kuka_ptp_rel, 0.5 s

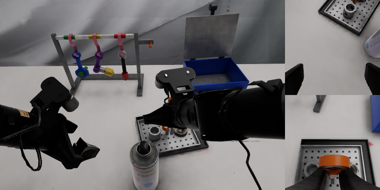R joints 47 95 -51 -63 28 88, 338 -67 117, 65 14 -74, 19 -98 -2, 16. L joints -24 74 -36 -30 28 45, 252 141 138, 41 -41 -82, -70 -71 0, 83. Camera 16 -12 480, 73 4 -68, 1 -100 -5

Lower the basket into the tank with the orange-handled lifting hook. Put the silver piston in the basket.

R: PTP_REL {A1 -0.31, A2 0.06, A3 -0.02, A4 -0.08, A5 -0.24, A6 -0.18}
R: GRIP(0.0)
L: GRIP(84.5)
